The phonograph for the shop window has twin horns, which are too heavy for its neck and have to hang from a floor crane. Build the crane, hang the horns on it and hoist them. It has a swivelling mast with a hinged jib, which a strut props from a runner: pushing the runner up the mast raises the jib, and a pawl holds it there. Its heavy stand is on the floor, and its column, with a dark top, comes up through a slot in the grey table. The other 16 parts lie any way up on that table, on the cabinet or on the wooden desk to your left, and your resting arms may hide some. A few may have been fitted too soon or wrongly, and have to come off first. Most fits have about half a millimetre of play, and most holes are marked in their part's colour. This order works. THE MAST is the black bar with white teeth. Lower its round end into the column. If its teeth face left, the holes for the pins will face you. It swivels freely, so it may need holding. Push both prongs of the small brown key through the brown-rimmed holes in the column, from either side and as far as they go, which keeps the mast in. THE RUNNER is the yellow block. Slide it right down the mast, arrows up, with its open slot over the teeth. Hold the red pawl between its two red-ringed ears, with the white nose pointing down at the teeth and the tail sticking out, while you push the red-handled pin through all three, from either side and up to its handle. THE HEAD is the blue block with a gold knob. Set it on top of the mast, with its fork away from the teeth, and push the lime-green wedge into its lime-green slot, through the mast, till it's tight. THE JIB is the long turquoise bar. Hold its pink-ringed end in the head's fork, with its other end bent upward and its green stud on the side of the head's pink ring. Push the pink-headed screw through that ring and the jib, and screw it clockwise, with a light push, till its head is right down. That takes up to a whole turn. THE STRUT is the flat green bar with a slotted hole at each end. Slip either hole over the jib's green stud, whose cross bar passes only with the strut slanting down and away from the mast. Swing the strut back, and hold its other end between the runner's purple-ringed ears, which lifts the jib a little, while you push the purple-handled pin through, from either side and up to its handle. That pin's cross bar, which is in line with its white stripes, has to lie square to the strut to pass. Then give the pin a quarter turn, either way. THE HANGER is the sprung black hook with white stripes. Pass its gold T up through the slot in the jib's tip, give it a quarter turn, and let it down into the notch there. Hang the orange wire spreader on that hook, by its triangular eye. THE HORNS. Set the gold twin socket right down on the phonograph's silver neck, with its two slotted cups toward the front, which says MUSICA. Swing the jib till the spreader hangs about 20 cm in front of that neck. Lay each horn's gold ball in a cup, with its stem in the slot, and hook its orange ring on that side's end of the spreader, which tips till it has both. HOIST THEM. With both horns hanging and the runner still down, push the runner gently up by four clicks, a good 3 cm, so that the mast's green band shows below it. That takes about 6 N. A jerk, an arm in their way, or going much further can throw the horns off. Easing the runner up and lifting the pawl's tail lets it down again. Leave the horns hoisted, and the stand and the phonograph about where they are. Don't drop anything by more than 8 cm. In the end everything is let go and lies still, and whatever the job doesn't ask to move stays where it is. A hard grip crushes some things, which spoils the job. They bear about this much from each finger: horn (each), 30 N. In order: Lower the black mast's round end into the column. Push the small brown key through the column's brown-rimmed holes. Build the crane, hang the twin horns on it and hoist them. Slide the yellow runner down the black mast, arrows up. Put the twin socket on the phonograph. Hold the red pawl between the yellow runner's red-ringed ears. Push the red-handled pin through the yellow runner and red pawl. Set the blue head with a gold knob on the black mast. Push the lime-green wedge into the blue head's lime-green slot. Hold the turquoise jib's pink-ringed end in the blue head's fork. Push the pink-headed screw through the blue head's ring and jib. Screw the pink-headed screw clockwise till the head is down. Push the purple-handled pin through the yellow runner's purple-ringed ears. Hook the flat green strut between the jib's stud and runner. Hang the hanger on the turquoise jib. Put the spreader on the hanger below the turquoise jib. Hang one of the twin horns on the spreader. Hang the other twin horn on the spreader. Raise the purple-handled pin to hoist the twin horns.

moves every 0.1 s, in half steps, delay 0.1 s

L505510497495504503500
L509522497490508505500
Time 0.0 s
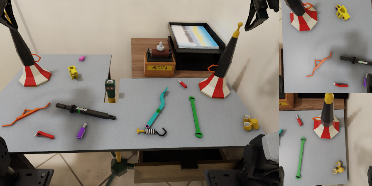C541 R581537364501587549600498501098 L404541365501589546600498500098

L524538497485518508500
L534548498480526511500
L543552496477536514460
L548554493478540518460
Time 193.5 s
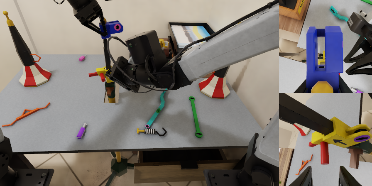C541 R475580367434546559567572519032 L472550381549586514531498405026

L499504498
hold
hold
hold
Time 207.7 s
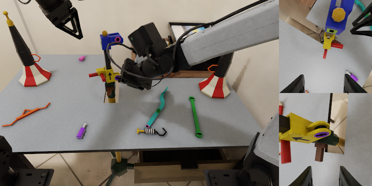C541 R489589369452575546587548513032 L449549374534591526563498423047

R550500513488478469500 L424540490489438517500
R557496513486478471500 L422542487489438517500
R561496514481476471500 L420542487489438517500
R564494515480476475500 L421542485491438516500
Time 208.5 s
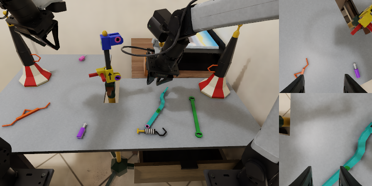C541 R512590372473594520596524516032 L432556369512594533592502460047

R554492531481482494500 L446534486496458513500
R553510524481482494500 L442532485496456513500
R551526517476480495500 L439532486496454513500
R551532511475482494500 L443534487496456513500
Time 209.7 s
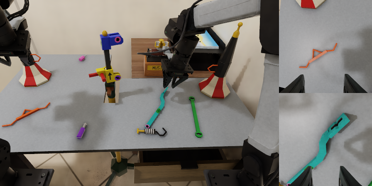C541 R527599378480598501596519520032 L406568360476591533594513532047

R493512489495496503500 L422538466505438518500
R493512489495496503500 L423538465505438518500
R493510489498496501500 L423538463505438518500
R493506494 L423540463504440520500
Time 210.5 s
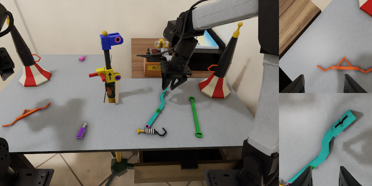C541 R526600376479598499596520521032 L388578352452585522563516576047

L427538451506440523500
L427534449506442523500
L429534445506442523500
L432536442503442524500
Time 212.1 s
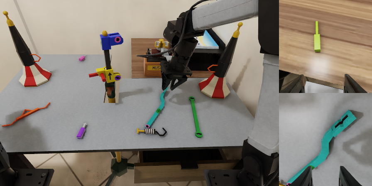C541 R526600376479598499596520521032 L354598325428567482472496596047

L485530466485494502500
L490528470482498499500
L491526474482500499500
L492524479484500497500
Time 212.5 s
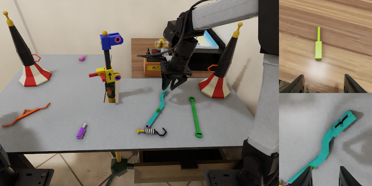C541 R526600376479598499596520521032 L350600324426565481470494595047

L494526477484500497500
L494526479485500495500
L500526479485500495500
L506524481485500495500
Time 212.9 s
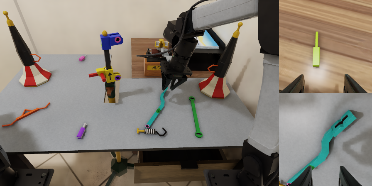C541 R526600376479598499596520521032 L347600324426564481471494595047

L508522481487500496500
L510522480487498496500
L510522480487498494500
L510522480487498496500
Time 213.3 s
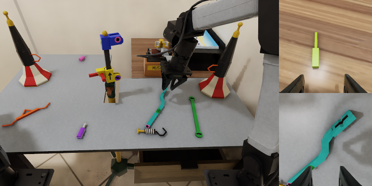C541 R526600376479598499596520521032 L347601324426565481471495596047

L508518481488498497500
L505510485492498500500
L500500492496498501500
L498496493
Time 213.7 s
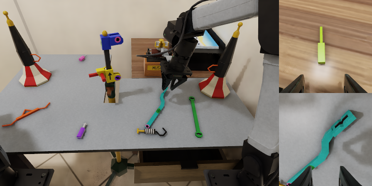C541 R526600376479598499596520521032 L349603322427565478471500596047

L497496497
hold
hold
hold
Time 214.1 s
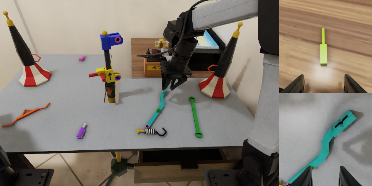C541 R526600376479598499596520521032 L348603321427565477470500595047

L494502500
L490508497
L479518494
L471530491500500500500
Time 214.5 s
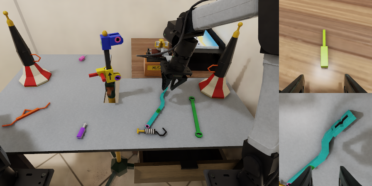C541 R526600376479598499596520521032 L345604320426563476468498595047

L481530492
L487532494498504493500
L486528498502506494500
L486530498502506494500
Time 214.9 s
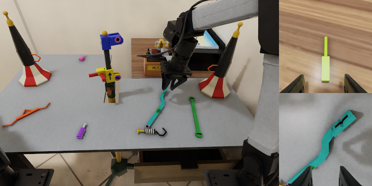C541 R526600376479598499596520521032 L341607318426562474467499594047

L490530499500506492500
L491526503502506492500
L492520506504506495500
L491518508503506497500
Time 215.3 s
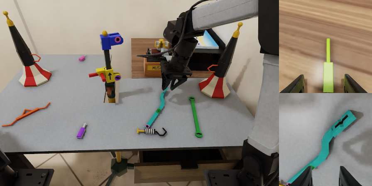C541 R526600376479598499596520521032 L339610317427563474467501594047

L492518506503506497500
L493520504504506495500
L496516505504506495500
L502514509504506495500
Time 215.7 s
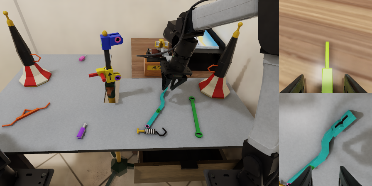C541 R526600376479598499596520521032 L337611316427563474467501594047

L501510511505506497500
L502508509505504497500
L503508509505504497500
L504510507504504495500
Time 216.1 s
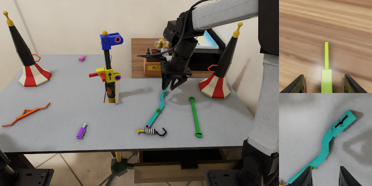C541 R526600376479598499596520521032 L337612317427563475468501595047

L504508507503504497500
L503506505
L501504502
hold
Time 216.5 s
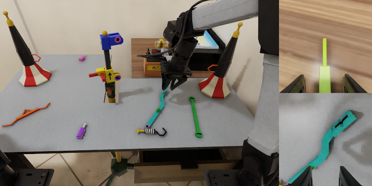C541 R526600376479598499596520521032 L338613317428565477469500595047

hold
hold
hold
L500498500500500500460
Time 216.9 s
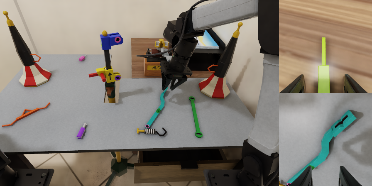C541 R526600376479598499596520521032 L338613317427565477469500595047

L500498500500498500460
L500498500500498500475
L500498500500500500490
L500498500500500500490
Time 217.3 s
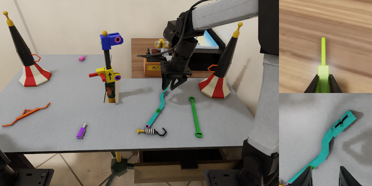C541 R526600376479598499596520521032 L338613317428565477469500595011

L500498500500500500490
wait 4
L494482505503500503490
L487468509505500506490
L484450512506500508490
L476432518509500511490
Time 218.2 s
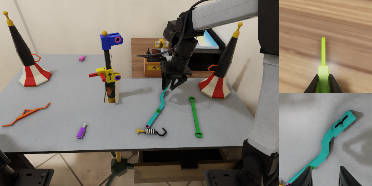C541 R526600376479598499596520521032 L339612317429566476470502595011

L484416547508516509490
L496408578506532502490
L504416591503544497490
L507424596503552497490
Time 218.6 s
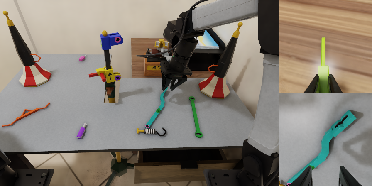C541 R526600376479598499596520521032 L339601323428568483479503598011

L514436588501556496490
L520442585500558494490
L523444584499560496490
L525442583501560496490
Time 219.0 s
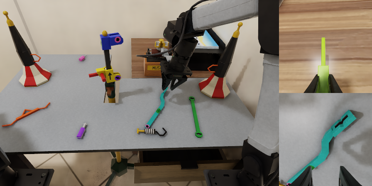C541 R526600376479598499596520521032 L343593334431572502508506599011

L530442580501562498490
L535440579502562501490
L538440576501564502490
L541440573501564502490
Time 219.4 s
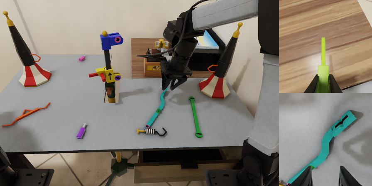C541 R526600376479598499596520521032 L348588341436575517532507594011

L543440571503564503490
L546438570505564506490
L551438567504564507490
L553436566504564507490
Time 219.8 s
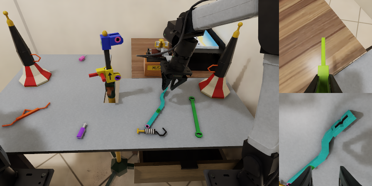C541 R526600376479598499596520521032 L355582348444576532557508581011

L556436563506564508490
L559436561508564509490
L563438556507566511490
L565438555507566511490
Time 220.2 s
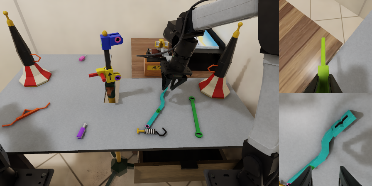C541 R526600376479598499596520521032 L365576355456576547580510559011

L568442554507566511490
L570444552508564509490
L573448549508564509490
L574448547510564507490
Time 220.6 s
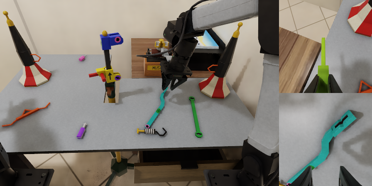C541 R526600376479598499596520521032 L373572359469577556592511537011

L577448544512564508490
L579446542512566508490
L582446539512566508490
L582444539515566506490
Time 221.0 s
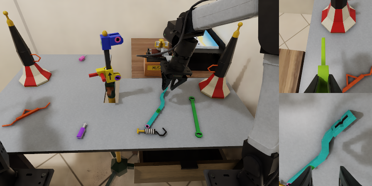C541 R526600376479598499596520521032 L384568363485577563599512509011

L585448536515566505490
L586452534515564505490
L588456533514564502490
L589460531512564502490
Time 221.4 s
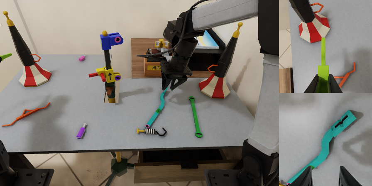C541 R526600376479598499596520521032 L397564366506575566596513477011

L589464531511564499490
L590464529511564497490
L590468527512564493490
L593470525513564491490
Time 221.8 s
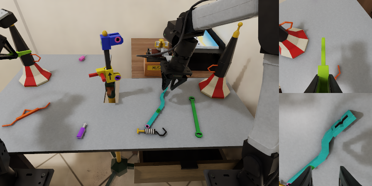C541 R526600376479598499596520521032 L408562368524575561588511453011

L595472524512564489490
L598472523510564488490
L601472520512562487490
L601470518513562485490
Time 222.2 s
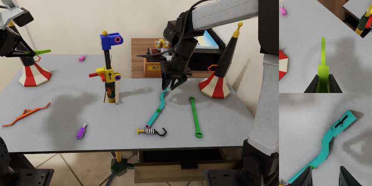C541 R526600376479598499596520521032 L421562371544574550571506429011

L603468512512560481490
L605466512513560479490
L578468511513544483490
L574470505511536484490
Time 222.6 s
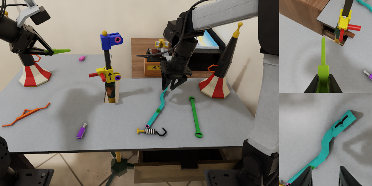C541 R526600376479598499596520521032 L434561372561571536550502413011

L570472502509532484490
L573476501505530483490
L565478500505526485490
L552478501504520487490
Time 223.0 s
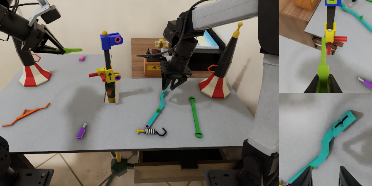C541 R526600376479598499596520521032 L442560371567568528539500408011

L544478507505514489490
L538480513505508491490
L535482515504504493490
L529482515504502493490
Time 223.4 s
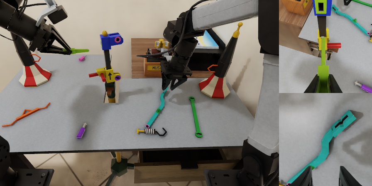C541 R526600376479598499596520521032 L447560371570567525535500406011

L526482516504502493490
L525482516504502493490
L526482518504502493490
L525482516504500493490
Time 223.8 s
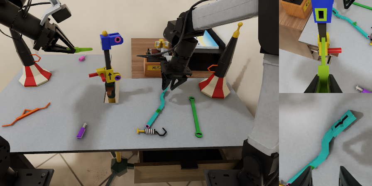C541 R526600376479598499596520521032 L449559373570566526535500406011

L521484515504500495490
L516486511
L514486510
L514486510504502495490
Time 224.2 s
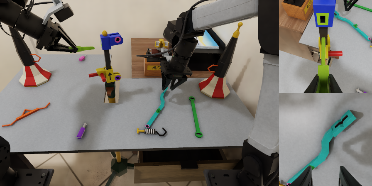C541 R526600376479598499596520521033 L450559373570566526535500406011

L514486508504502495490
L511488505
L508490502
L506492502
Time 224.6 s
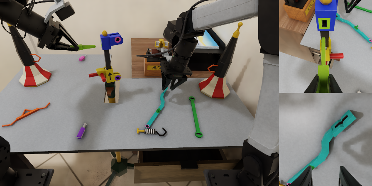C541 R526600376479598499596520521033 L451558374571565527535501406011

L506496500
L504496499
hold
hold
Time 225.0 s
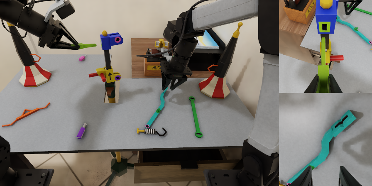C541 R526600376479598499596520521033 L452558374572564527535500406011

hold
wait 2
L502500501
L504500501
L510500503499502502490
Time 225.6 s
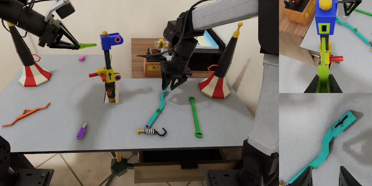C541 R526600376479598499596520521033 L452557374572564527534500406011

L513500506499504502490
L513500506
L505502504
hold
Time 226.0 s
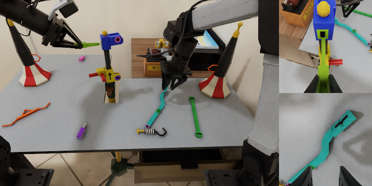C541 R526600376479598499596520521033 L454557375573564525532500405011

hold
L498504501
L498504501
L498504501
L498504501
L498504501
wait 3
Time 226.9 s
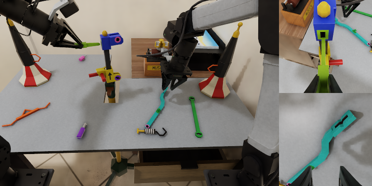C541 R526600376479598499596520521033 L454557375572564525533500406011

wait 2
L504502501
L510502503
L512502503
L512502503
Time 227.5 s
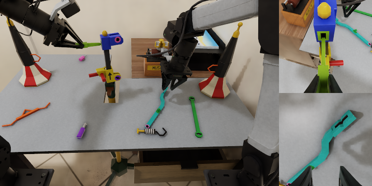C541 R526600376479598499596520521033 L456557376572565525532501405011

L508502502
L504502501
hold
hold
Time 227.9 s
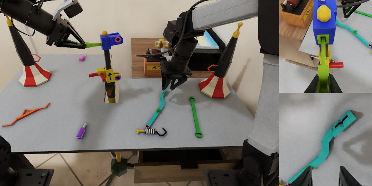C541 R526600376479598499596520521033 L456557376572565525533500406011

hold
L508500502
L516498503
L525498506
L527498508
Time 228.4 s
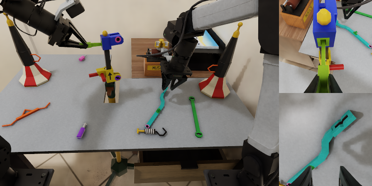C541 R526600376479598499596520521033 L459557376572565525532501405011

L529498509
L527498508
L525498507
L523498507
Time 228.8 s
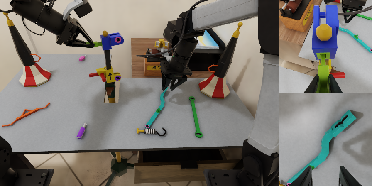C541 R526600376479598499596520521033 L463557378572565526533501406011

L520494502498502499490
L522490496498508499490
L520498496498512493490
L519504493498516485490
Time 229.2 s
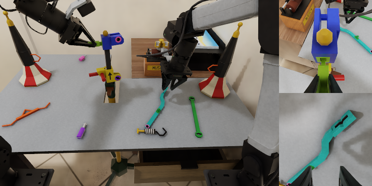C541 R526600376479598499596520521033 L463557378571566525534500406011

L525498485501514482490
L532494476502512480490
L533492474501510482490
L532484478499506489490
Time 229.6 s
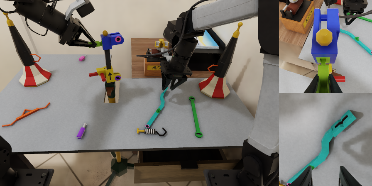C541 R526600376479598499596520521033 L464558378573563527534501406011

L530476484499504498490
L526480489500508494490
L525482495499516489490
L525484495500518485490
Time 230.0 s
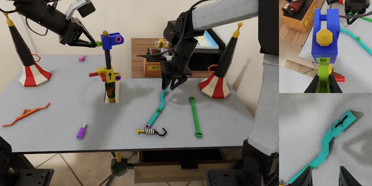C541 R526600376479598499596520521033 L464557378571565527536500407011

L527486493502516488490
L529488492503512490490
L529488492503512490490
L529488492503512490490
L529488492503512490490
L529488492503512490490
L529488492503512490490
L529488492503512490490
L529488492503512490490
L529488492503512490490
L529488492503512490490
L529488492503512490490
L528488492503512490490
L529488492502512492490
L529488492503512490490
L520490496502512492490
L513492500500512492490
L506494502502516494490
